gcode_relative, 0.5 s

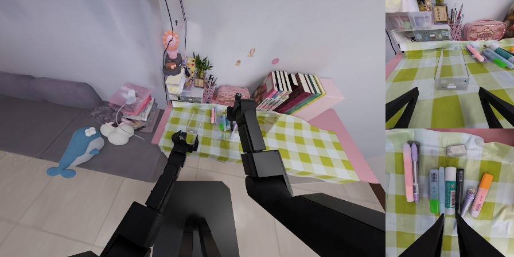R 577 -198 95, 30 -4 -95, -10 -99 1, 19. L 494 49 58, 93 -29 -24, -30 -95 -1, 94. Base. Camera 216 25 597, 51 0 -86, 1 -100 0

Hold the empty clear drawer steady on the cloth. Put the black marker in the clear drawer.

T1 G91 G1 X34.1 Y-22.9 Z-18.7 A-0.2 B5.9 C-3.1 S18.9
T2 G91 G1 X7.5 Y-8.8 Z-2.8 A-1.0 B0.3 C0.1 S93.9
